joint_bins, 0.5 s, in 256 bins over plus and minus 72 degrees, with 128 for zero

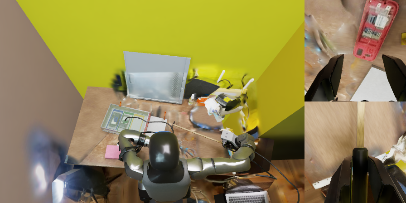R joints 3 -101 32 27 47 -22 60, 158 -378 97, 13 26 -96, 88 -47 -1, 18. L joints -78 34 -89 -36 23 23 -74, 146 -17 61, 0 -14 -99, -7 99 -14, 53. Camera -143 41 1156, 50 1 -87, -3 -100 -2

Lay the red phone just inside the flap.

128 128 128 128 128 128 128 0 121 123 118 129 127 129 130 209
